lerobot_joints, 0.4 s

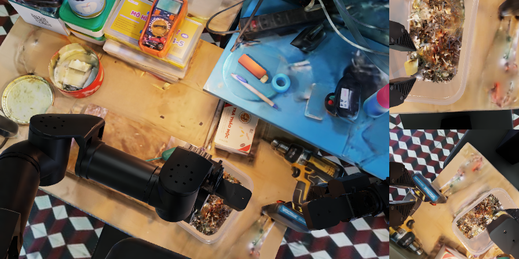R joints -55 -82 73 -133 2 17 76, 302 -239 225, -10 15 -98, 82 58 1, 22. L joints -46 23 -91 -114 -22 84 -79, 213 15 67, -24 0 -97, -96 17 24, 44. Camera 159 -6 1108, 23 9 -97, 34 -94 0
{"right_j1.pos": -55.2, "right_j2.pos": -81.7, "right_j3.pos": 73.2, "right_j4.pos": -133.4, "right_j5.pos": 1.7, "right_j6.pos": 16.6, "right_j7.pos": 75.9, "right_grip.pos": 20, "left_j1.pos": -46.4, "left_j2.pos": 23.2, "left_j3.pos": -91.5, "left_j4.pos": -114.1, "left_j5.pos": -22.5, "left_j6.pos": 83.5, "left_j7.pos": -78.9, "left_grip.pos": 40}

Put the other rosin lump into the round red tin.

{"right_j1.pos": -55.2, "right_j2.pos": -81.7, "right_j3.pos": 73.2, "right_j4.pos": -133.4, "right_j5.pos": 1.7, "right_j6.pos": 16.6, "right_j7.pos": 75.9, "right_grip.pos": 21, "left_j1.pos": -42.1, "left_j2.pos": 22.7, "left_j3.pos": -89.8, "left_j4.pos": -111.0, "left_j5.pos": -27.9, "left_j6.pos": 80.5, "left_j7.pos": -80.7, "left_grip.pos": 41}
